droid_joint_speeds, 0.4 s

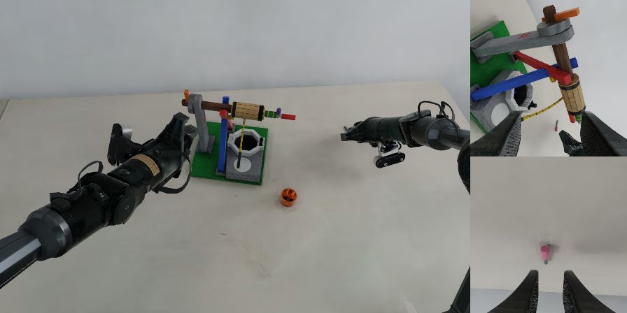R joints -9 127 -77 58 17 104, 522 -334 42, 61 16 -78, -24 97 1, 21. L joints -23 84 -44 -2 -6 -79, 369 101 229, 78 -40 -48, 32 -40 86, 48. Camera -2 27 714, 56 -3 -83, -5 -100 0

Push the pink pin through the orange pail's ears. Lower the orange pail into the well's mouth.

[0.00, 0.00, 0.01, 0.02, -0.01, -0.02, 0.78, -0.05, 0.07, 0.23, 0.21, -0.62, 0.40, 0.52]
